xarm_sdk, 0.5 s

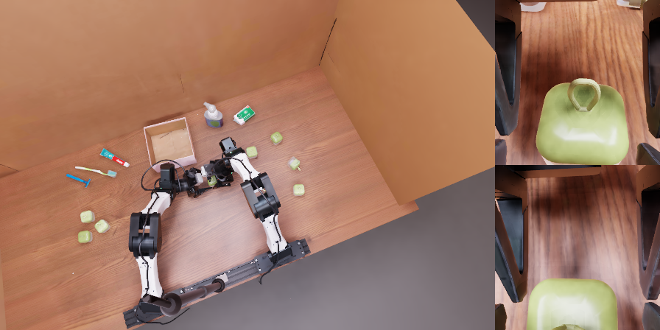R 401 -112 42, 2 64 -77, 100 -7 -2, 73. L 409 -82 29, -6 -91 -40, -100 7 -2, 69. Camera 3 -113 1429, 28 -11 -95, -37 -93 0
right.set_servo_cartesian([401.4, -112.0, 41.8, -178.4, -39.7, 85.2])
right.set_gripper_position(678)
left.set_servo_cartesian([408.7, -81.9, 28.8, -177.7, -66.2, -96.1])
left.set_gripper_position(648)

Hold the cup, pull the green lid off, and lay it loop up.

right.set_gripper_position(684)
left.set_servo_cartesian([404.2, -87.8, 11.0, -181.0, -65.4, -92.9])
left.set_gripper_position(650)
